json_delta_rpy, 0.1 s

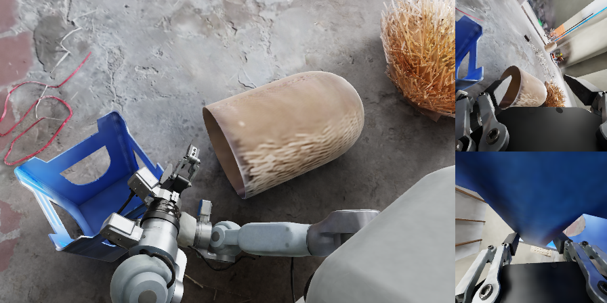R 500 165 247, 66 72 22, 29 3 -96, 61. L 444 -36 491, 67 -68 -31, -20 -57 80, 101. Camera 107 105 1201, 35 -27 -90, -61 -79 0

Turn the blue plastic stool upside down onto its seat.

{"right": {"position": {"x": -0.5, "y": 1.0, "z": 1.8}, "rotation": {"roll": 0.1, "pitch": -0.4, "yaw": 0.1}, "grip": 0.94}}
